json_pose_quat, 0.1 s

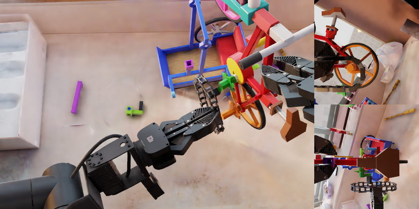R 398 -153 387, 61 35 -71, -49 87 1, 18. L 363 -72 247, 49 -87 -1, 74 42 -52, 8. Camera 159 0 909, 32 6 -94, 2 -100 -6
{"right": {"position": [0.398, -0.153, 0.387], "rotation": [0.368, -0.233, 0.895, 0.099], "gripper": 0.018}, "left": {"position": [0.363, -0.072, 0.247], "rotation": [0.489, 0.179, 0.687, -0.506], "gripper": 0.008}}

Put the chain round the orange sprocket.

{"right": {"gripper": 0.000}, "left": {"position": [0.368, -0.078, 0.247], "rotation": [0.490, 0.178, 0.687, -0.506], "gripper": 0.002}}
